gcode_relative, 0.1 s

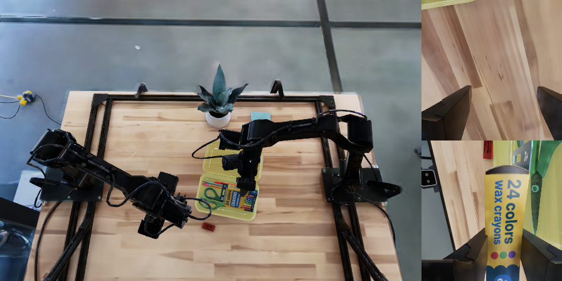R -51 -91 118, -63 14 -76, 75 -16 -65, 22. L -102 165 121, 13 -4 -99, -94 31 -14, 55. Camera -301 26 1046, 42 -1 -91, 0 -100 1

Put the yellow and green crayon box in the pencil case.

T1 G91 G1 X0.5 Y0.3 Z0.0 A-0.1 B0.1 C-0.2 S0.0
T2 G91 G1 X0.0 Y0.0 Z0.0 A0.0 B0.0 C0.0 S54.9
